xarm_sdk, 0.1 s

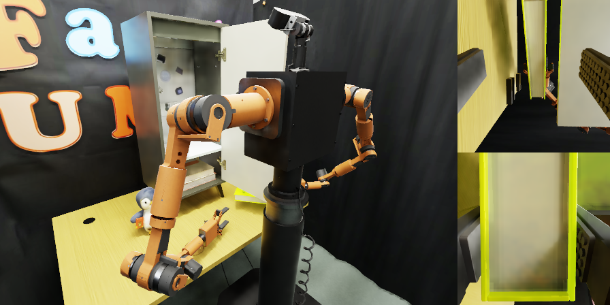R 298 -304 90, 55 84 -3, 2 3 100, 39. L 280 58 84, 32 -95 -2, 0 -2 100, 67. Camera -426 632 739, 72 -60 -34, -64 -77 0
right.set_servo_cartesian([298.3, -304.0, 90.1, 91.7, 0.0, 146.7])
right.set_gripper_position(461)
left.set_servo_cartesian([279.5, 57.6, 84.3, 90.9, -0.5, 18.4])
left.set_gripper_position(779)

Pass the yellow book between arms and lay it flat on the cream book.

right.set_servo_cartesian([289.9, -250.2, 93.2, 91.1, -0.4, 148.2])
right.set_gripper_position(0)
left.set_servo_cartesian([279.7, 57.7, 84.3, 91.0, -0.5, 18.5])
left.set_gripper_position(792)
